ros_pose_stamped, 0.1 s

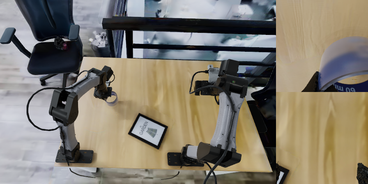R 282 -362 312, 47 -2 -88, -1 -100 1, 94. L 342 176 73, -1 0 -100, 0 -100 0, 6. Camera -136 -26 969, 51 -1 -86, 2 -100 2
right_pose: {position: {x: 0.2825, y: -0.3617, z: 0.3122}, orientation: {x: 0.970, y: -0.003, z: 0.245, w: 0.007}}
right_gripper: {position: 0.0940}
left_pose: {position: {x: 0.3416, y: 0.1755, z: 0.0732}, orientation: {x: 1.000, y: 0.000, z: -0.005, w: 0.001}}
left_gripper: {position: 0.0064}

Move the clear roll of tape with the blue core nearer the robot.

right_pose: {position: {x: 0.2824, y: -0.3617, z: 0.3123}, orientation: {x: 0.970, y: -0.003, z: 0.245, w: 0.007}}
left_pose: {position: {x: 0.3404, y: 0.1751, z: 0.0716}, orientation: {x: 1.000, y: 0.001, z: -0.006, w: 0.002}}
left_gripper: {position: 0.0000}
